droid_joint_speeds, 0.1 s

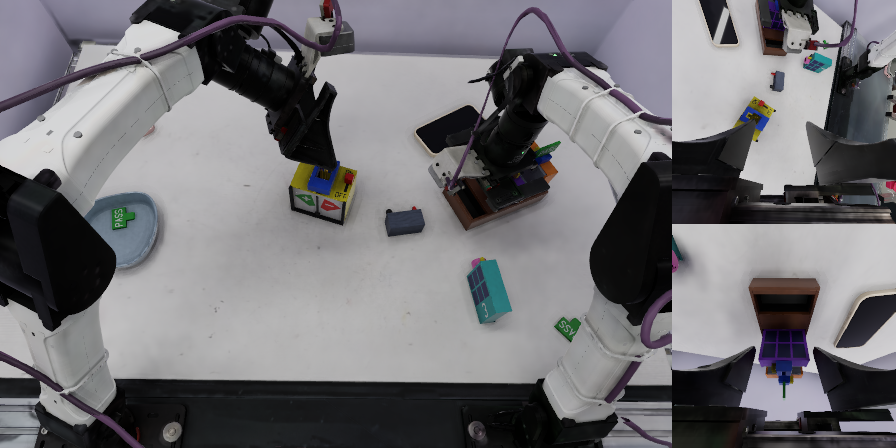R joints 6 116 95 -70 1 -108, 399 -297 79, 1 -1 -100, 91 41 0, 95. L joints -24 118 115 -59 50 28, 365 8 208, -5 -81 -58, -90 -22 38, 83. Camera -2 8 698, 44 -3 -90, 0 -100 3

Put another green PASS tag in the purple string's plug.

[-0.01, -0.03, 0.18, -0.25, -0.03, -0.01, 0.00, 0.29, -0.29, -0.46, -0.08, -0.38, -0.97, 0.23]
